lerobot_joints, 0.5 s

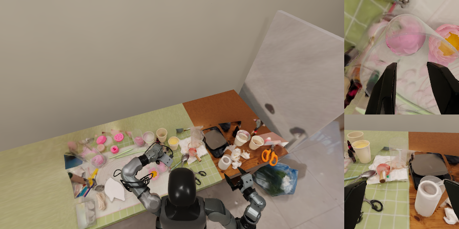R joints 10 -40 -90 -42 53 72 69, 176 -268 236, 87 42 -24, 43 -90 -2, 82. L joints -126 70 -109 -13 -26 18 -74, 269 139 117, -1 -2 -100, -85 53 0, 34. Camera -110 37 1085, 62 3 -78, 4 -100 -1
{"right_j1.pos": 9.7, "right_j2.pos": -40.2, "right_j3.pos": -90.4, "right_j4.pos": -42.4, "right_j5.pos": 52.5, "right_j6.pos": 72.4, "right_j7.pos": 68.8, "right_grip.pos": 100, "left_j1.pos": -126.2, "left_j2.pos": 69.9, "left_j3.pos": -109.4, "left_j4.pos": -13.2, "left_j5.pos": -26.1, "left_j6.pos": 17.7, "left_j7.pos": -73.8, "left_grip.pos": 41}

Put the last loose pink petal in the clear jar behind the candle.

{"right_j1.pos": 9.7, "right_j2.pos": -40.2, "right_j3.pos": -90.4, "right_j4.pos": -42.4, "right_j5.pos": 52.5, "right_j6.pos": 72.4, "right_j7.pos": 68.8, "right_grip.pos": 100, "left_j1.pos": -131.8, "left_j2.pos": 78.2, "left_j3.pos": -106.0, "left_j4.pos": -15.5, "left_j5.pos": -27.7, "left_j6.pos": 14.4, "left_j7.pos": -76.2, "left_grip.pos": 40}
